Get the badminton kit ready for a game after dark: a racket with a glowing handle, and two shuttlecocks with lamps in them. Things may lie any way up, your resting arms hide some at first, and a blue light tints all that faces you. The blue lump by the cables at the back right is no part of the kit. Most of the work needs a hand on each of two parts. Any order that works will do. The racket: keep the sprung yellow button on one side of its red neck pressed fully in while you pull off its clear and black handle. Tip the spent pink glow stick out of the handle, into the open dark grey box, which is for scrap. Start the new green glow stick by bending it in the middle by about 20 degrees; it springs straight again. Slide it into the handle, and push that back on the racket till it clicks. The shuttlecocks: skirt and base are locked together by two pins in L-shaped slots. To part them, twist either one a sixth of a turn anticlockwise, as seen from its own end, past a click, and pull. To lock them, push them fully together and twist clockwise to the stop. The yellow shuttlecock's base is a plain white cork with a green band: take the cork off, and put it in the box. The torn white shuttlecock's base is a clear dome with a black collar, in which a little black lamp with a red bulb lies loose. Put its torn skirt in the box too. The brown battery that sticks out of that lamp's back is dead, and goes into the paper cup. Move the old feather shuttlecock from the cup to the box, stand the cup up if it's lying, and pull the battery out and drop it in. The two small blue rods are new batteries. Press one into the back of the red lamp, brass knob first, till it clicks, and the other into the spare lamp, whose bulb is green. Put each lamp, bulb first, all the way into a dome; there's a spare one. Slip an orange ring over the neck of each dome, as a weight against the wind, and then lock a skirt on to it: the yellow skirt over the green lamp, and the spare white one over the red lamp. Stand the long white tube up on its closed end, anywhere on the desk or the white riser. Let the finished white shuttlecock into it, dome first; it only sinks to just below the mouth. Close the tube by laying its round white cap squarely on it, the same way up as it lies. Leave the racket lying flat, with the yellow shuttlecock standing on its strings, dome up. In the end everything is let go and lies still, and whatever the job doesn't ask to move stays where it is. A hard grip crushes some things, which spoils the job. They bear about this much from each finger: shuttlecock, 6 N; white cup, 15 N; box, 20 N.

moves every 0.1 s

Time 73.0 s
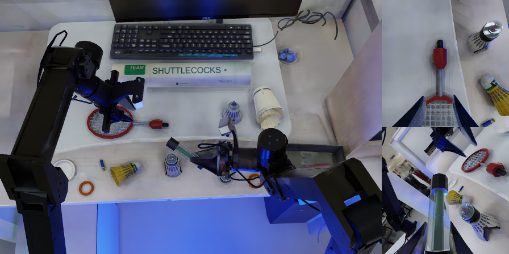C564 R496696322401509508512572569026 L458700352551586497495500400034

R500499498
R500499498
hold
hold
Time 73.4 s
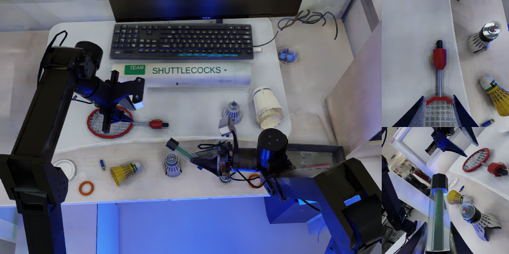C564 R496696321401508507511572569026 L459700352552586497495500400034

hold
hold
hold
L502505500
L504510501500501500500
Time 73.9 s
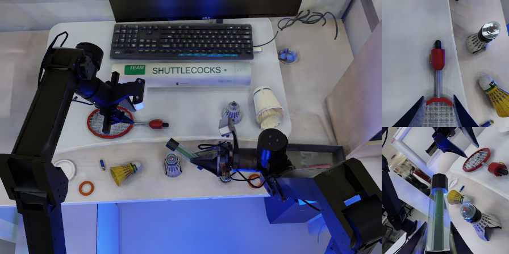C564 R496696321401508507511572569026 L459701352552585496495498400034

L508518504500502500500
L512523505501503500500
L511522503
L510516503
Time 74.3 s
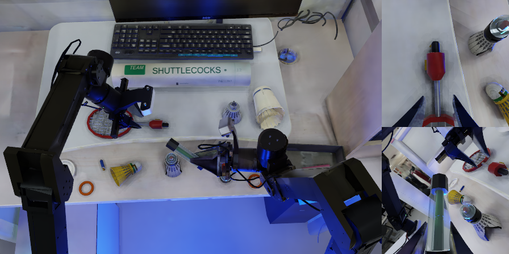C564 R496696321401508507511572569026 L463710352552585494492498400034

L507510504
L505508503
L503505502
L501501502
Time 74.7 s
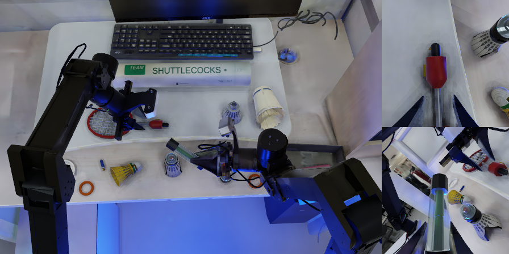C564 R496696321401508507511572569026 L464712352552585494491499400034

L500500502
hold
hold
L500499502
L500499502
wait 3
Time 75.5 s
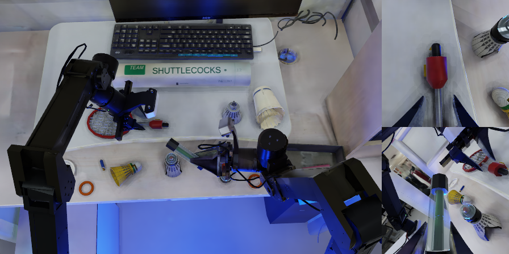C564 R496696321401508507511572569026 L464712352552585494491499400034

hold
hold
L499500501500501500467
L499500501500501500467
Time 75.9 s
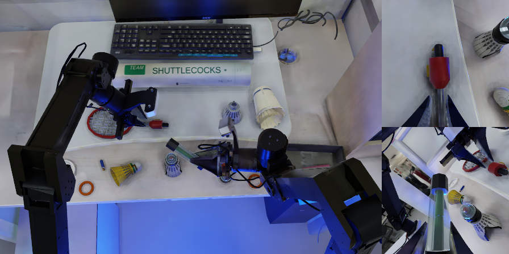C564 R496696321401508507511572569026 L465712353552585495492499400013

L499501499499500500481
L499501498499500500495
L499501498500500500495
L499501498500500500495
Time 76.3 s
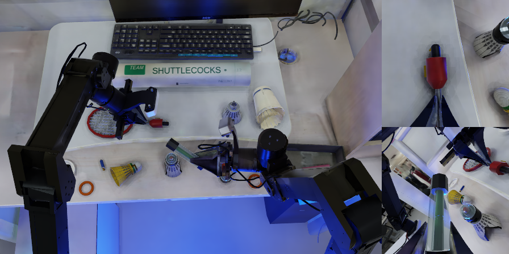C564 R496696321401508507511572569026 L465712353552585495492500400007

hold
L499501499
hold
L499501498
L499501498
L499501499
L499501499
L499501498
L499501498
L499501499
L499501499
L499501498
L499501498
L499501499
L499501499
L499501498
L499501498
L499496498
L499491498
L499478495502503502495
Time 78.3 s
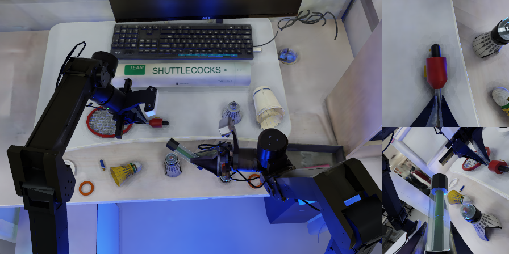C564 R496696321401508507511572569026 L464710353552585495491500400007

L499468493505506503495
L498458483515516509495
L496453474525525513495
L496455472528528515495
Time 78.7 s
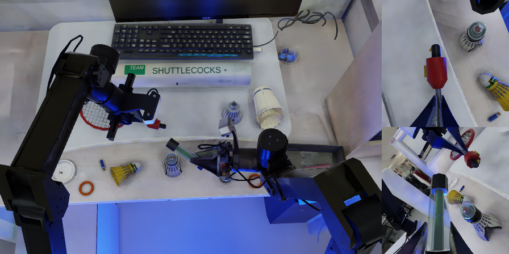C564 R496696321401508507511572569026 L464695346541591503470517406007

L495461477527527515495
L498476484520519511495
L503487488513513507495
L506497493507507504495
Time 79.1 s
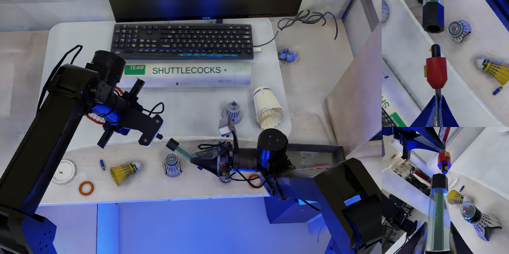C564 R496696321401508507511572569026 L465686339531594515446530421007

L508500495503503502495
L504500498
hold
L498498501
